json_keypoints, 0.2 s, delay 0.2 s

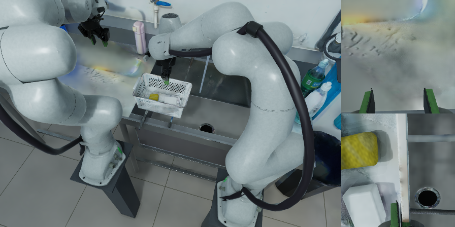R 414 140 461, -12 2 -99, 99 0 -12, 4. L 399 459 641, 20 0 -98, 0 -100 0, 54. Camera -363 -107 1313, 56 16 -81, 28 -96 0
{"right": {"points": [428.4, 137.1, 580.3, 401.8, 139.9, 462.7, 425.7, 139.9, 459.7]}, "left": {"points": [374.0, 459.1, 758.6, 398.5, 422.3, 641.1, 398.7, 496.1, 641.1]}}

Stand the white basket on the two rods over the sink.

{"right": {"points": [426.9, 136.2, 580.2, 380.5, 138.9, 465.0, 443.9, 139.0, 457.2]}, "left": {"points": [374.1, 459.1, 758.7, 398.5, 422.0, 641.2, 398.7, 496.2, 641.2]}}
